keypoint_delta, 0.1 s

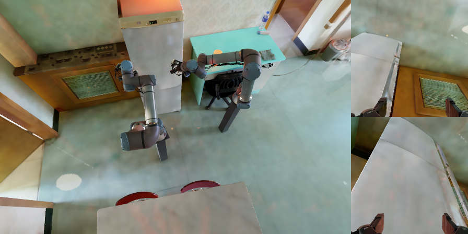R -9 1270 1167, -46 72 52, -75 0 -66, 88. L -381 1173 975, -21 89 40, -91 -2 -42, 88. Camera 1579, 0 88 47, 100 0 0

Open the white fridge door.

R391525502478483508487483499
